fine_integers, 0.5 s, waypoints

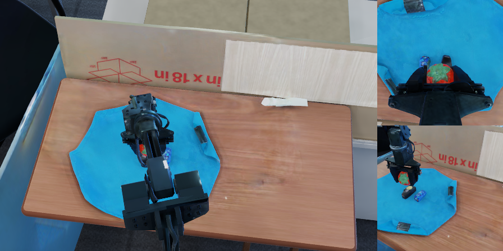R 287 95 71, 3 1 -100, -14 99 0, 36. Camera -196 -40 965, 52 6 -85, 12 -99 0
28650,9494,7107,-2255,31056,65,3639

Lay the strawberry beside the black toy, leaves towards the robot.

29231,15913,5869,355,31217,-50,2656
